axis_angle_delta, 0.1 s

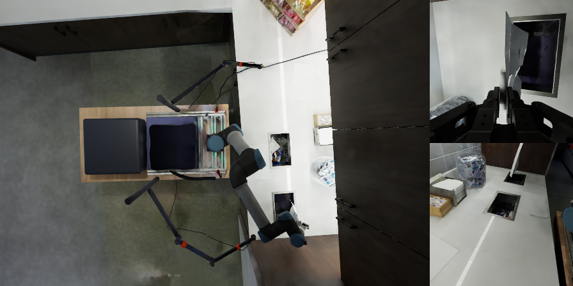R 539 -523 334, 34 2 -94, -94 -6 -34, 9. Camera -7 65 1994, 0 -3 -100, 100 -1 0

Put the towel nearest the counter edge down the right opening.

position: -0.4 -1.0 -0.4; rotation: 0.20 0.09 -0.98 0.8; gripper: 0.0
